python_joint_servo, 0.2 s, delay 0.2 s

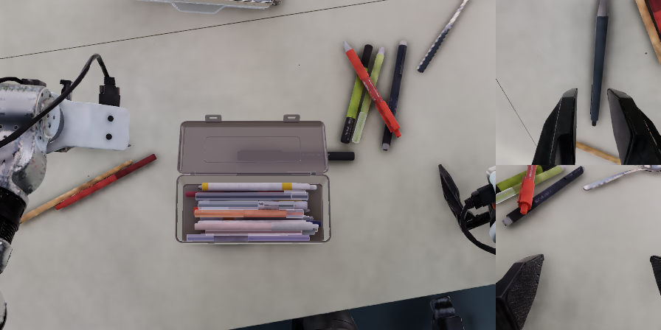R joints 12 -35 -23 0 17 15 37, 275 -320 35, 89 13 -44, 22 -97 15, 82. L joints -84 45 -88 39 -9 9 -66, 378 168 56, 16 -4 -99, -96 21 -16, 23. Camera 142 -15 844, 20 -3 -98, -15 -99 0
right.servo_j([0.208, -0.603, -0.409, 0.008, 0.300, 0.266, 0.642])
right.gripper.move(0.082)
left.servo_j([-1.463, 0.791, -1.541, 0.681, -0.166, 0.151, -1.145])
left.gripper.move(0.023)

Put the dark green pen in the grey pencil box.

left.servo_j([-1.374, 0.710, -1.554, 0.810, -0.159, 0.087, -1.057])
left.gripper.move(0.024)
